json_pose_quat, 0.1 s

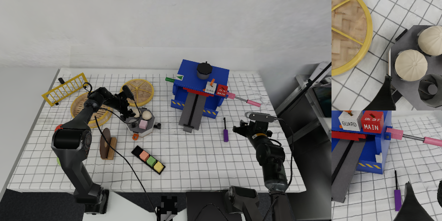R 261 -335 259, 81 -11 -58, -13 -99 -1, 32. L 416 190 122, 27 -42 -87, -85 -53 -1, 68. Camera -104 22 910, 55 -2 -84, 0 -100 2
{"right": {"position": [0.261, -0.335, 0.259], "rotation": [0.028, 0.886, -0.061, 0.458], "gripper": 0.032}, "left": {"position": [0.416, 0.190, 0.122], "rotation": [0.122, 0.845, -0.469, 0.225], "gripper": 0.068}}

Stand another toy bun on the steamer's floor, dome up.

{"right": {"rotation": [0.028, 0.887, -0.061, 0.458]}, "left": {"position": [0.416, 0.188, 0.122], "rotation": [0.126, 0.843, -0.472, 0.225]}}
